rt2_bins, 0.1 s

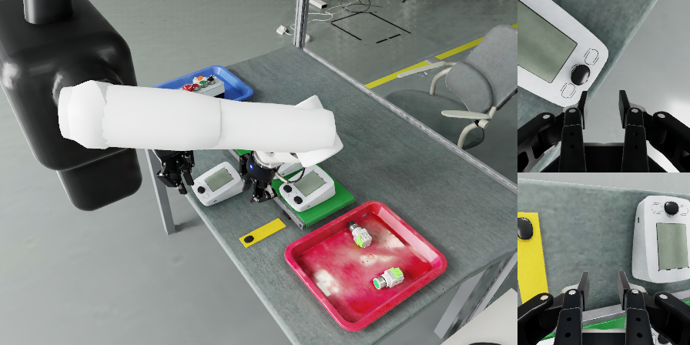R 312 -109 70, -11 30 -95, -2 95 31, 34. L 186 16 54, 13 -26 -96, -81 -58 5, 36. Camera -60 -775 870, 37 62 -69, 86 -52 0

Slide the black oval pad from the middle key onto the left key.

0 123 121 127 122 128 127 154 130 128 129 133 125 115 151
